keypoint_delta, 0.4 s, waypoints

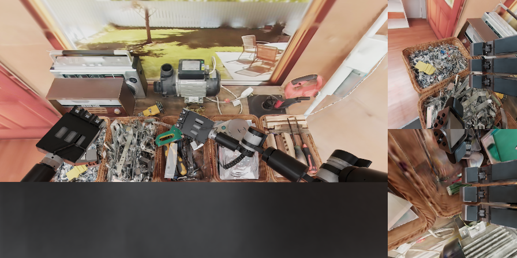R 0 825 409, 24 90 38, 41 26 -88, 17, tips -111 -69 128, -92 -90 120, -68 -108 122, -47 -128 116. L -349 609 238, -38 92 -5, -34 -9 94, 41, tips -112 65 131, -107 111 131, -84 131 131, -61 150 124. Base. Head 0 63. Camera 864, 1 89 45, 100 -1 0

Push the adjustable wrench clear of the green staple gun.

R508502494503501497499499505t500500500i500500500m500500500r500500500 L500500500501501495498500504t500500500i500500500m500500500r500500500 B500500500
